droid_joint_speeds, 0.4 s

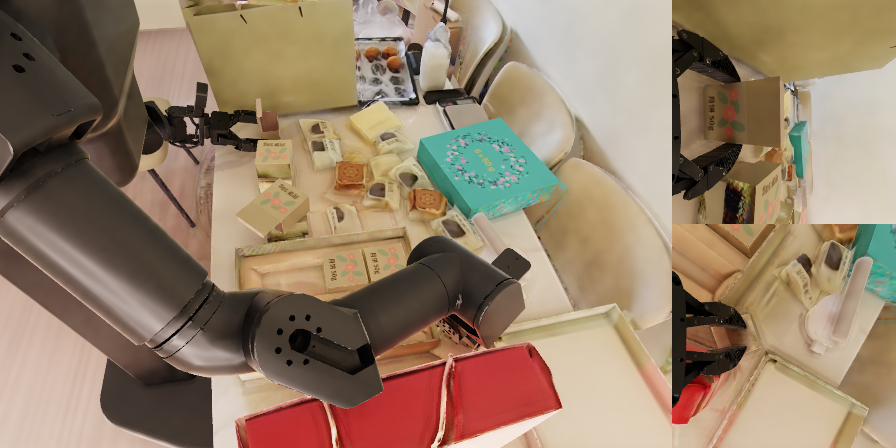R joints -46 -29 53 -62 -34 58 16, 538 -240 55, 26 16 -95, 54 -84 1, 29. L joints 27 16 1 -40 36 -63 -28, 188 418 48, 97 2 -25, 2 -100 0, 92. Camera 243 -513 838, 9 59 -80, 99 -15 0

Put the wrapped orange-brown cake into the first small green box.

[0.00, 0.01, 0.00, 0.02, 0.01, -0.01, 0.01, 0.74, 0.00, 0.00, 0.00, 0.00, 0.00, 0.00, 0.00, 0.26]
